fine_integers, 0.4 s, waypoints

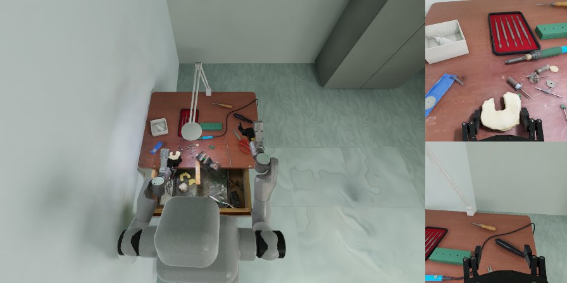R 563 -226 218, 96 15 -25, 16 -99 0, 70. L 447 199 17, 82 -11 -55, -12 -99 2, 69. Camera 25 -49 1140, 43 1 -90, 1 -100 -1
56327,-22600,21845,-24011,-1845,-18581,7000,44661,19862,1721,27053,-1449,14452,6851

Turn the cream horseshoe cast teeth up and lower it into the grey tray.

56327,-22600,21845,-24011,-1845,-18581,7000,44706,19827,1733,27014,-1556,14441,2319
